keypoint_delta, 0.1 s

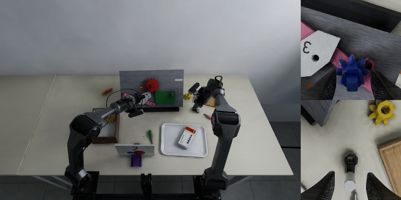R 279 950 612, -15 98 14, 68 0 73, 43. L -116 915 625, 3 78 63, -96 20 -20, 47. Camera 1030, -1 83 56, 100 1 0

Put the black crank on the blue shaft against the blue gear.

R494537504496500497502499504 L493470479494506491499500502
